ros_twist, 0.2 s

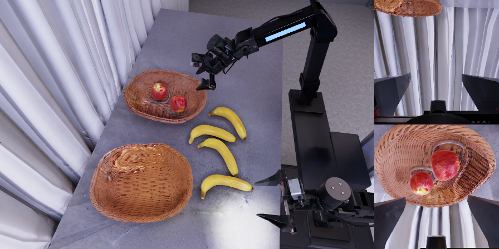R 459 -211 178, 62 5 -78, -9 100 -1, 84. L 241 276 246, 99 11 -2, -11 99 2, 84. Camera 407 532 958, 7 -55 -83, -99 -13 0

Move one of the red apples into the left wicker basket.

right_twist: {linear: {x: 0.059, y: 0.023, z: -0.071}, angular: {x: -0.02, y: 0.24, z: 0.05}}
right_gripper: {position: 0.084}
left_twist: {linear: {x: 0.000, y: 0.000, z: 0.000}, angular: {x: 0.00, y: 0.00, z: 0.00}}
left_gripper: {position: 0.084}
